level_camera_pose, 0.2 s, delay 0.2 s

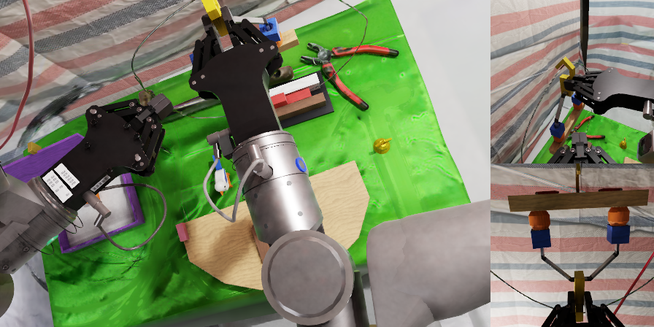R -110 366 201, -33 8 94, -94 0 -33, 11. L -175 383 125, 68 24 69, 71 0 -70, 0. Camera 713, -22 96 15, 98 22 0
R473591300467508594406500467011 L456596281568524569571500430000

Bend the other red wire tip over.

R473591300467508594406500467000
